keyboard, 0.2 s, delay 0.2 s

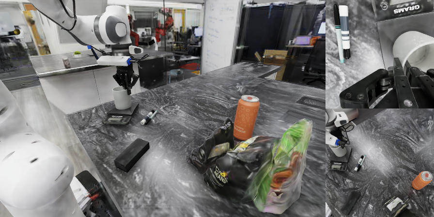R -177 273 726, 0 100 -1, -94 0 34, 7. Camera 385, -2 45 89, 100 4 0

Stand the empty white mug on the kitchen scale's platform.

> z29
